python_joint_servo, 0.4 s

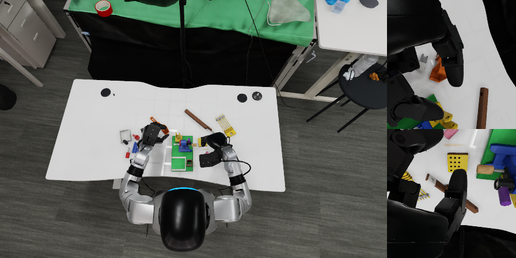R joints -6 -29 10 -14 -43 -2 34, 268 -98 102, -9 26 -96, 82 57 7, 41, tips 3 60 135, 0 110 130, -42 45 65. L joints -20 29 -17 -6 -24 50 19, 350 98 133, 22 -81 -54, -93 -35 14, 32, tips 13 -64 127, 12 -104 132, -36 -43 61. Camera -3 -33 1091, 36 0 -93, -2 -100 0
right.servo_j([-0.107, -0.506, 0.171, -0.245, -0.749, -0.038, 0.602])
right.gripper.move(0.041)
right.move_thumb(0.003, 0.060, 0.135)
right.move_index(0.000, 0.110, 0.130)
right.move_middle(-0.042, 0.045, 0.065)
left.servo_j([-0.345, 0.504, -0.300, -0.109, -0.413, 0.871, 0.329])
left.gripper.move(0.032)
left.move_thumb(0.013, -0.064, 0.127)
left.move_index(0.012, -0.104, 0.132)
left.move_middle(-0.036, -0.043, 0.061)

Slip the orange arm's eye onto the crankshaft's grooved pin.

right.gripper.move(0.047)
right.move_thumb(0.003, 0.061, 0.134)
left.servo_j([-0.356, 0.370, -0.161, 0.250, -0.382, 0.740, 0.487])
left.gripper.move(0.040)
